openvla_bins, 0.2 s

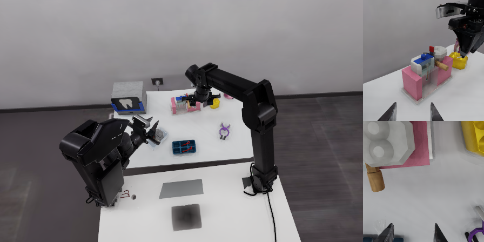R 86 -69 939, -1 40 92, 100 -8 5, 36. L -119 0 863, 55 -67 50, 83 49 -26, 28. Camera 931, -2 -46 -89

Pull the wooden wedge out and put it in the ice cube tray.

107 124 126 146 123 115 104 128 128 128 128 128 128 85
